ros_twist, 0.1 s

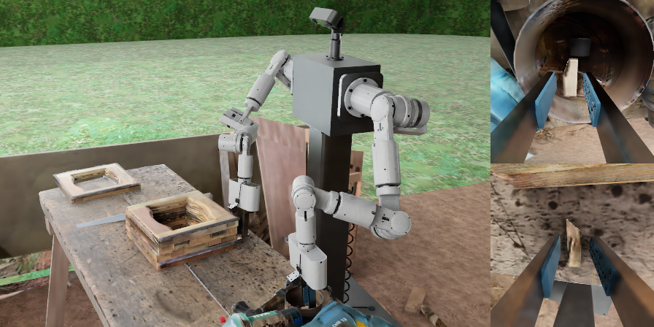R 364 48 20, 12 18 -98, 20 -97 -16, 31. L 340 537 34, -9 0 -100, 0 -100 0, 29. Camera 944 1679 913, -32 -88 -34, -94 34 0

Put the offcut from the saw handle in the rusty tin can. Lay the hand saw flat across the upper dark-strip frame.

right_twist: {linear: {x: -0.002, y: 0.004, z: 0.008}, angular: {x: -0.02, y: 0.00, z: 0.02}}
right_gripper: {position: 0.031}
left_twist: {linear: {x: 0.002, y: -0.001, z: 0.008}, angular: {x: 0.00, y: 0.00, z: 0.00}}
left_gripper: {position: 0.029}
